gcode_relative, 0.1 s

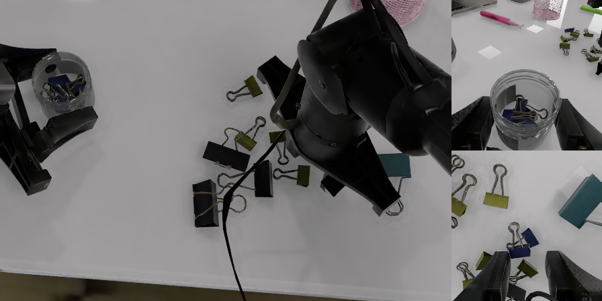R 303 -108 20, -2 -1 -100, -75 -66 2, 30. L 353 126 28, 50 -76 -41, -83 -56 2, 50. Camera 10 1 853, 34 -3 -94, 5 -100 5

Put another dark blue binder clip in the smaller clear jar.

T1 G91 G1 X0.0 Y0.0 Z0.0 A0.0 B0.0 C0.0 S30.9
T2 G91 G1 X0.0 Y0.0 Z0.0 A0.0 B0.0 C0.0 S43.7
